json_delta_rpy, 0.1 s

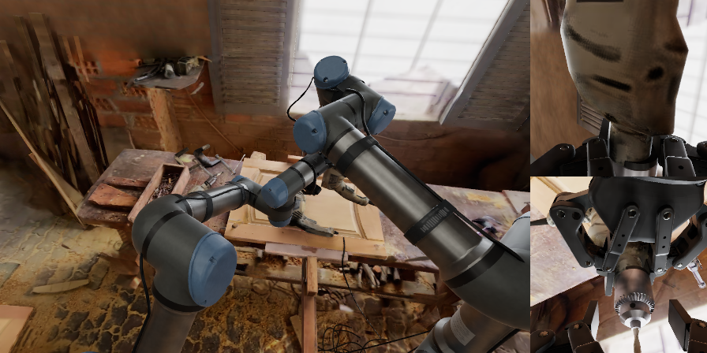R 610 -235 461, 40 -31 -86, 62 79 0, 61. L 621 -248 411, 70 -71 3, 71 70 -9, 36. Camera -111 2 995, 70 -1 -71, 2 -100 3

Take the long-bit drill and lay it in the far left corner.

{"right": {"position": {"x": -6.2, "y": 4.7, "z": 13.9}}, "left": {"grip": 0.00}}
